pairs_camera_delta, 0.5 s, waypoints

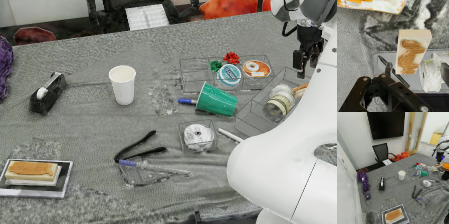R 445 -130 1243, 15 81 57, -69 50 -52, 70. Camera 924, 0 -71 -71

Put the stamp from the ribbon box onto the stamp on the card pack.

position x=+11 y=+47 z=+33 rotation rx=+1.5 ry=+0.1 rz=+0.4 grip=-1
